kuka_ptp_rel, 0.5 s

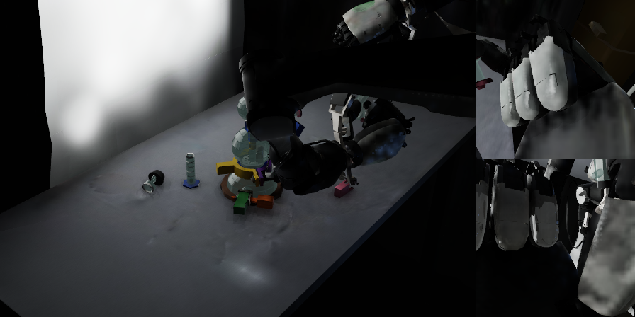R joints 11 -34 22 -5 -39 -62, 291 -88 250, -32 37 -87, -75 -67 -1, 27, tips 43 100 68, 46 47 73, 27 74 5, 40 74 -9, 51 73 -27. L joints 53 -68 54 73 -68 145, 259 -28 222, 58 -76 -28, -79 -61 2, 15, tips 36 -93 67, 35 -51 69, 12 -75 5, 24 -76 -10, 38 -77 -26. Camera -248 942 737, 56 -66 -51, -76 -65 0

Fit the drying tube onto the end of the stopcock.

R: PTP_REL {A1 -6.68, A2 -2.54, A3 -0.96, A4 -7.30, A5 7.76, A6 7.66}
R: GRIP(33.1)
L: GRIP(0.0)
